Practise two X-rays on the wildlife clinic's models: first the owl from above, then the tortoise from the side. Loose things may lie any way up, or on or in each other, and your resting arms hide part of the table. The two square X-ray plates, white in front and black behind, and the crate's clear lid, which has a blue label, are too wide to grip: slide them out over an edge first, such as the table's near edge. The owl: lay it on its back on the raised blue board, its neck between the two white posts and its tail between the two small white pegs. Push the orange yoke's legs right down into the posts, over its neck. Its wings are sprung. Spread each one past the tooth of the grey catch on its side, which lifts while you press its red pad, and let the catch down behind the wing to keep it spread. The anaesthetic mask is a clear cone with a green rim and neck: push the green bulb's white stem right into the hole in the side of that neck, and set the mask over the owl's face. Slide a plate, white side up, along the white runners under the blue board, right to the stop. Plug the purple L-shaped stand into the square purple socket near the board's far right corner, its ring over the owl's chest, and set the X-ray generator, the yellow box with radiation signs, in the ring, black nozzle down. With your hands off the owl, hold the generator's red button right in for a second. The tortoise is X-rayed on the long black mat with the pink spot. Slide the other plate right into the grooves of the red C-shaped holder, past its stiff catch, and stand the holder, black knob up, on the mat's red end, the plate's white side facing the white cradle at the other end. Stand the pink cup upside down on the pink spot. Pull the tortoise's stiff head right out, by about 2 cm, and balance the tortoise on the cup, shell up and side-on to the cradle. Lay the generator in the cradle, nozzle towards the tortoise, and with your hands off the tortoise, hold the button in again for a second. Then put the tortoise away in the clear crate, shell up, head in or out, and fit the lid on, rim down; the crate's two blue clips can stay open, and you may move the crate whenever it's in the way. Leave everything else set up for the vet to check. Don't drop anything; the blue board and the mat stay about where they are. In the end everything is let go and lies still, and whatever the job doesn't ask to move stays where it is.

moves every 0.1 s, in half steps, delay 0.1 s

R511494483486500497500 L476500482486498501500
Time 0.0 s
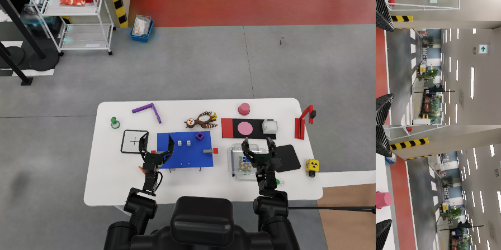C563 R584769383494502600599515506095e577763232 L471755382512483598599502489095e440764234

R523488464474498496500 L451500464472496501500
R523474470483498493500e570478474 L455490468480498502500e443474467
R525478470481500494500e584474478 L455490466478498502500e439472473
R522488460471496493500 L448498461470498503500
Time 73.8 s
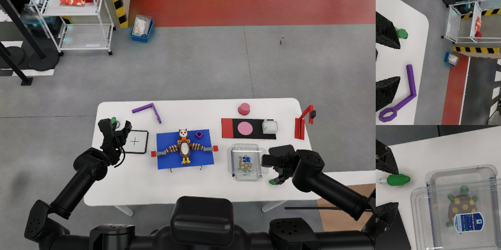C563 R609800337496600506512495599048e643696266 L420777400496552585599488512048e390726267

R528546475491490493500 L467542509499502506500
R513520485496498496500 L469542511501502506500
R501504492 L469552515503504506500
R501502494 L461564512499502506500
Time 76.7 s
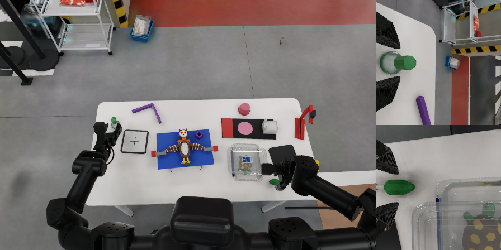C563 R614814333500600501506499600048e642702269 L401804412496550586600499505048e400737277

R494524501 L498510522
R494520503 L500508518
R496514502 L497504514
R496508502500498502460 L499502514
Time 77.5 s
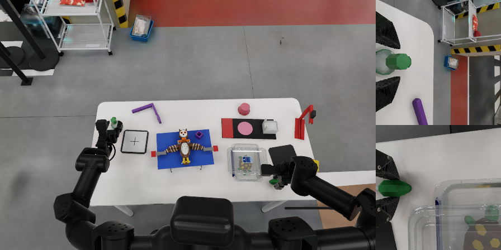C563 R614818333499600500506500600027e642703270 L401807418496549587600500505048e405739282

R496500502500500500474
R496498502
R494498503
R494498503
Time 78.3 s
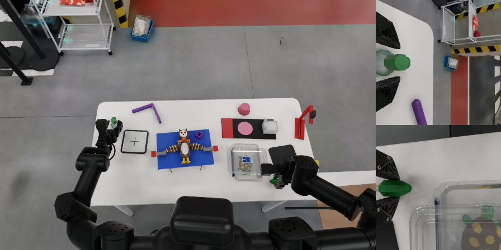C563 R614814332499600499506501600027e642702269 L401807419496549587600500505048e406739283

R502480504
R500480502
R502478504
R500480502
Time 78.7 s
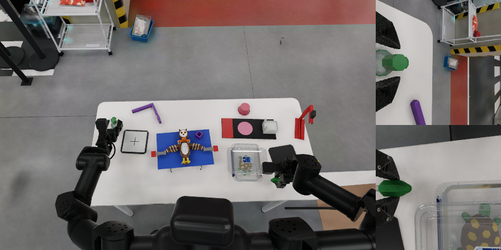C563 R614810332499600500506501600027e643700268 L401807419496549587600500505048e406739284

R502482502
R500482502
R502482502
R500486502
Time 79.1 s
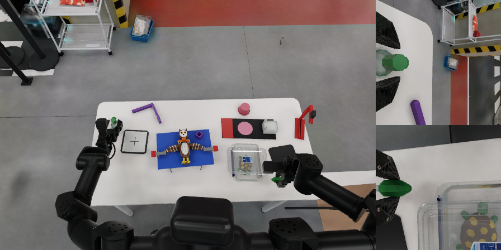C563 R614807332499600500506500600027e643698267 L401807419496549587600500505048e406739284

R502492502 L500500500498498500460
R500496502 L500500500498498500460
L502498502500500498461
L500498502500500498476
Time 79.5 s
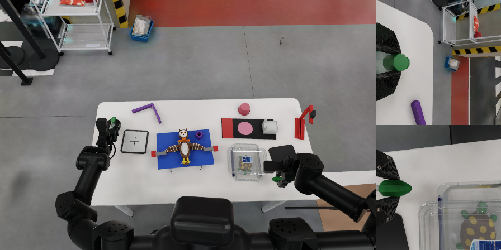C563 R614806333499600500506500600027e643697266 L401808419495550586600500506026e406739284

L498498500500500500476
L500498500500500500476
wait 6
R496456500 L502468498
R490410503500502502490 L504434498
R466420519499508510490 L521432486506502497490
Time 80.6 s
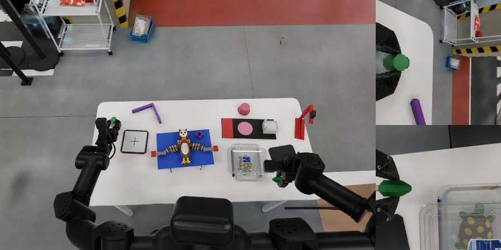C563 R613800332499600498506502600027e644696266 L401804419495551586600500506026e404738283

R446456525495512514490 L541454468510506495490
R430476526493514517490 L552478453508508495490
R456486520499508510490 L531490469
R456488520497508510490 L533488469504504496490
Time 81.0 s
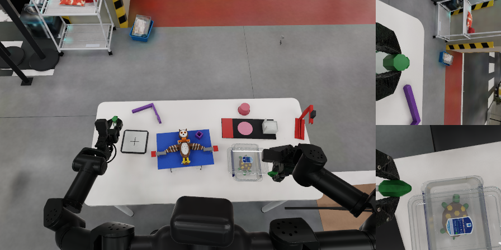C563 R604791335490599496514506599027e643696268 L408795413499546589600497503026e398735275

R441488517493512515490 L543484460507504493490
R424484527494514519490 L554482451509506493490
R454490520497508512490 L537496467504504496490
R454490522497508512490 L535492467504504496490
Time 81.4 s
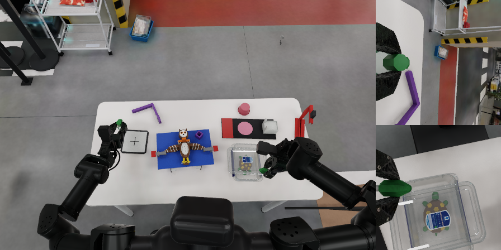C563 R593788338480598492522512597027e641700274 L416791406503542591600493499026e395733268

R442490521493514515490 L543482460508504495490
R426486527493516517490 L556482451507508493490
R453490518497508510490 L537494467504506496490
R454490520497508510490 L531490467506504495490
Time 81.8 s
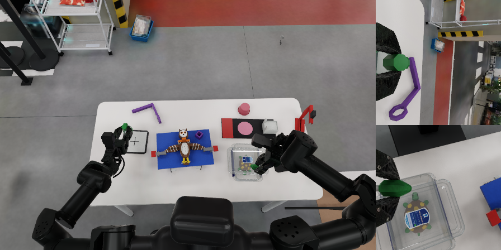C563 R582786341469595490529519594027e639704280 L424788399508538592599489496026e392732263

R442488521495514514490 L541484460508504495490
R424484527494514519490e475542534 L556484449507506493490
R453490518497508512490e482532520 L537492467504504496490
R449494515495510512490 L535494467504504496490
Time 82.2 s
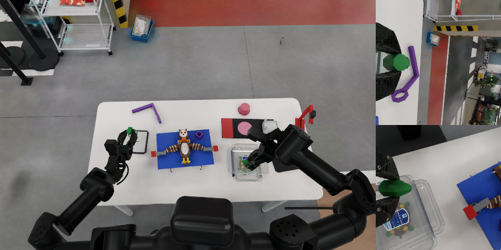C563 R571783345460591490534525590027e635709286 L432784392512533594599486492026e391730258

R441490517493514515490 L543484460508504495490
R426486523494514519490 L556484449507506493490
R453492516495510512490 L537496465504506496490
R451492516495510512490 L535494467504506496490
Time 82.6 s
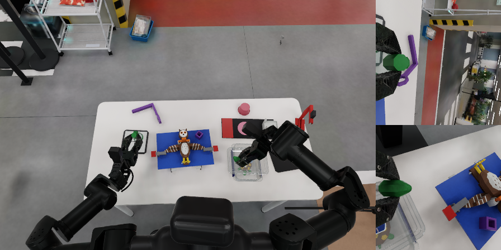C563 R560781349450586490539533586027e631715291 L440781385516528595598483489026e390729255

R440490520493514515490 L545484460507504493490
R424486523492514519490 L558484449507506491490
R451492514495508512490 L537496465503504494490
R451492514495510512490e480514518 L535494465504504496490
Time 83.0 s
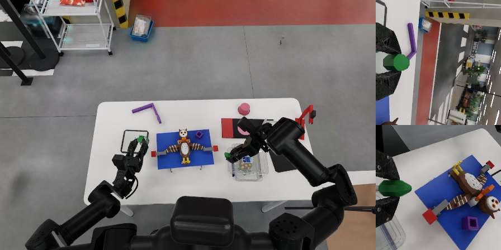C563 R549778352441580491543541581027e625721295 L449778377520522595597480484026e390729252

R440490520493514515490e474518520 L545484460508504495490
R430484524491514517490 L558484449507506491490
R453490516495508512490 L535494467503504494490
R451492514495510512490 L535492467504504496490
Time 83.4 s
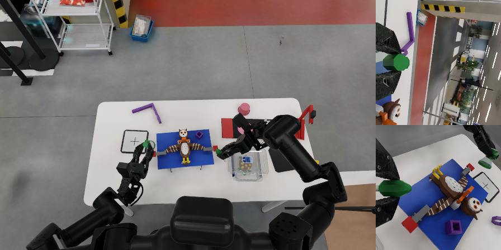C563 R538776355433574492545548575026e620725299 L457775370523517596596478481026e390730249

R440490520493514515490 L544484458507506493490
R423484519490516521490e465524517 L558484449507506491490
R451490512493510515490e489500511 L535494467503504494490
R459496518495510511490 L515498487
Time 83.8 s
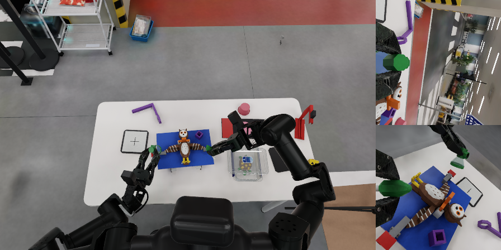C563 R527773358425566495545556569026e614730301 L464772363527512596594476477026e391731247

R444490521493514513490
R425486519490516519490
R451492510493508513490e489504507
R453494512493508513490e495498507
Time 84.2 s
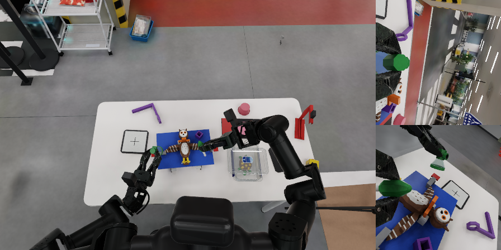C563 R515771362419558499545564562027e608734303 L466771362528511595594475476026e391732246

R450496523493514511490
R432492520491516517490
R451492509495510512490
R453494510493510513490e484512499
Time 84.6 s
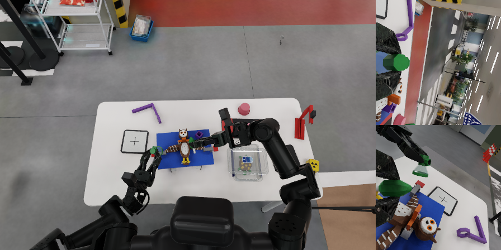C563 R505769366414551504544571555027e604736303 L466771362528511595594475476026e391732246

R442488519491514515490e476516500
R429492518491514517490
R453496508495508512490
R453494510493510511490
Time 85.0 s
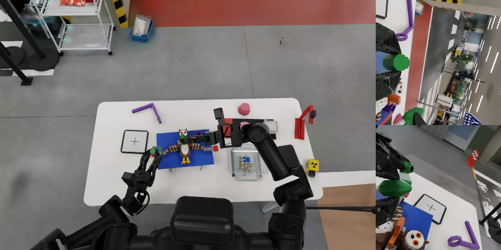C563 R494766369410542510541577548027e599740303 L466771362528511595594475476026e391732246

R442488521491514515490
R429486516492514519490
R453496508493510511490
R462496505493508509490
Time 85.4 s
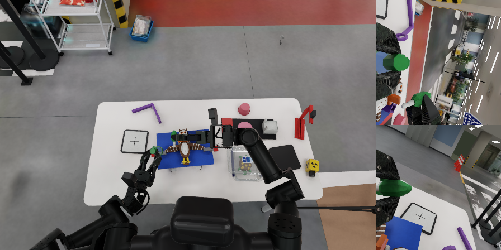C563 R484764373407534516537583541027e593745302 L466771362528511595594475476026e391732246

R465494511495508511490
R463496509495506511490
R470498507497506506490
R474498504496506504490
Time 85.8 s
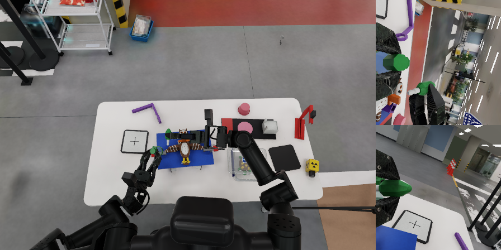C563 R477762375406529520534586537027e588747301 L466771362528511595594475476026e391732246

R480498502496504504490
R482496504498502504490
R484498505498504504490e500498502
R482500504496504504490e502498502
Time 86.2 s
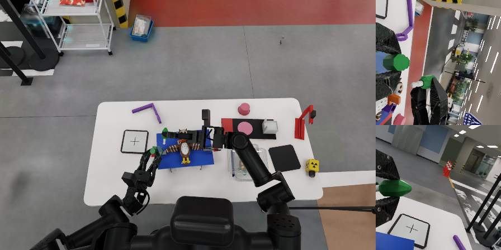C563 R474762376406527521533588535027e586748301 L466771362528511595594475476026e391732246

R484504499
R490502501
R494502503
R498502500
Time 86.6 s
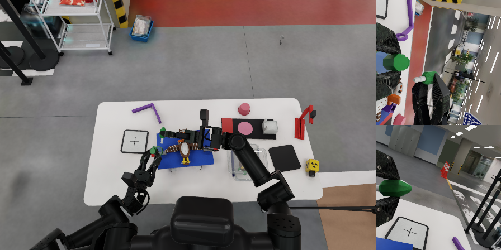C563 R472761376406525523532589533027e586748301 L466771362528511595594475476026e391732246

hold
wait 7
R482504500
R466508501502498500490
R460510498
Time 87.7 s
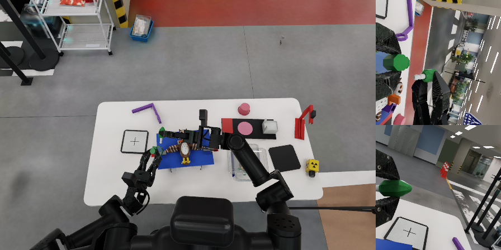C563 R471761377406525523532589533027e585748301 L466771362528511595594475476026e391732246

R462506499500496500490
R475506494e497490512
R491504491e512494505
R503510488
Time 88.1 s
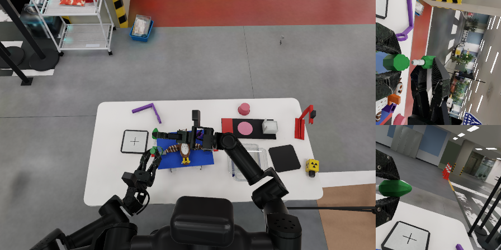C563 R463763376405525521530589534027e580747304 L466771362528511595594475476026e391732246

R501510486
R501510484
R501510484
R498510480
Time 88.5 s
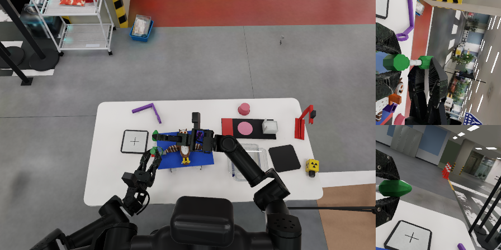C563 R463764374406525522531589534027e582748302 L466772361528511595594475476026e391732246

R498512476e518500494
R496514474e520498496
R495516470 L498496502
R493514468 L498494504
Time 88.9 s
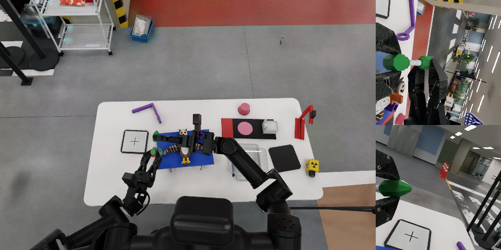C563 R464764373406524524532589534027e585748301 L466772361528512595593474475026e391732246

R493516465 L496494504
R491516463 L496492504
R488518459498494498490 L497492506
R488516461498494498490 L497490508
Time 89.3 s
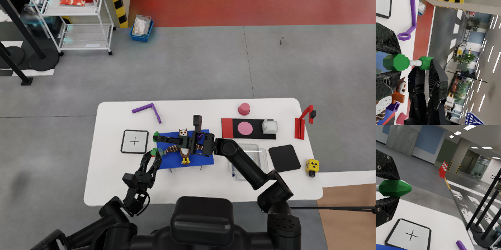C563 R464765373406525525532588534027e586749300 L466773360528512595593474475026e391732246

R489514463498492498490e508498499 L497488508
R489512463498490500490e506496503 L495486509
R487512463498490500490 L495486509
R487514465496490498490 L495486509
